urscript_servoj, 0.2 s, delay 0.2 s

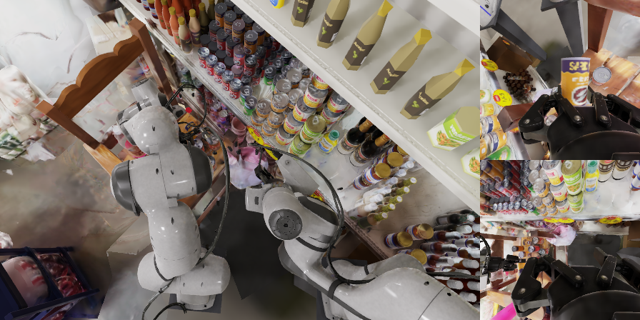R joints 39 -32 17 -154 -24 139 -69, 303 40 422, 50 1 -87, -58 -75 -34, 89. L joints 1 27 20 -115 -20 104 30, 431 385 206, -45 -37 -81, -12 93 -36, 56. Camera 72 133 1335, 30 2 -95, 8 -100 0
servoj([0.6773, -0.5564, 0.2919, -2.6933, -0.4187, 2.4316, -1.1981]) # right
rq_move(0) # right
servoj([0.0172, 0.4709, 0.3481, -2.0096, -0.3502, 1.8227, 0.5202]) # left
rq_move(95) # left

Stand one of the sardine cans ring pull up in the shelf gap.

servoj([0.0135, 0.4039, 0.3440, -2.0310, -0.4703, 1.6669, 0.3212]) # left
rq_move(210) # left
